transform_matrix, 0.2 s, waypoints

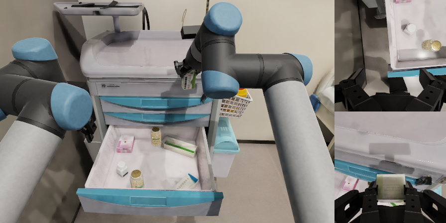R 562 -65 974, 66 18 -73, 26 -96 0, 33. L 367 282 844, 14 -1 -99, -9 -100 0, 85. Camera -104 -12 1270, 83 3 -56, 3 -100 0
right matrix: 0.702 0.264 0.661 0.562 0.192 -0.964 0.182 -0.065 0.686 -0.001 -0.728 0.974; gripper: 0.033
left matrix: 0.986 -0.089 0.138 0.367 -0.088 -0.996 -0.014 0.282 0.139 0.001 -0.990 0.844; gripper: 0.085

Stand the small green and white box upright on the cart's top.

right matrix: 0.696 0.259 0.670 0.585 0.185 -0.966 0.181 -0.068 0.694 -0.002 -0.720 1.017; gripper: 0.000
left matrix: 0.986 -0.091 0.137 0.367 -0.090 -0.996 -0.014 0.282 0.138 0.001 -0.990 0.844
